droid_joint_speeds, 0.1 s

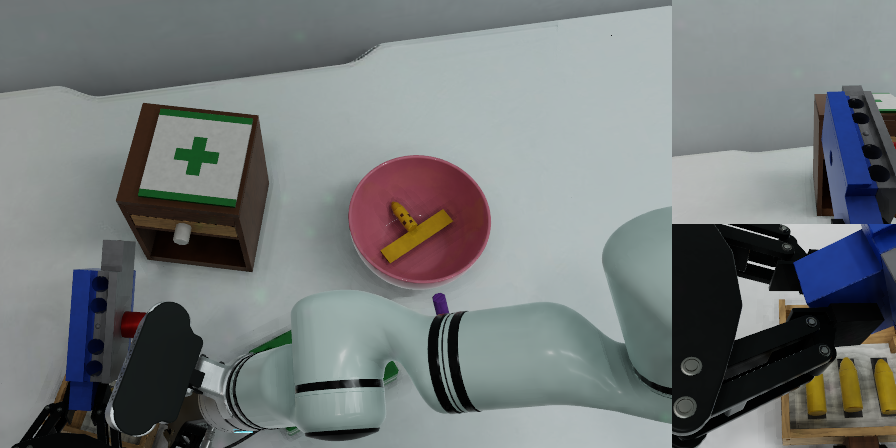R joints 62 122 -157 -58 44 33 22, 298 121 20, 21 45 -87, 90 -43 0, 18. L joints 43 -125 113 75 30 37 -24, 296 182 116, 93 -23 -28, -24 -97 0, 19. Camera 96 1 806, 42 -8 -90, -18 -98 0

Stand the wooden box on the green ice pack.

[-0.06, -0.44, 0.09, -0.85, -0.18, 0.42, 0.29, 1.00, 0.00, 0.01, 0.01, 0.00, -0.04, -0.01, 0.01, 1.00]
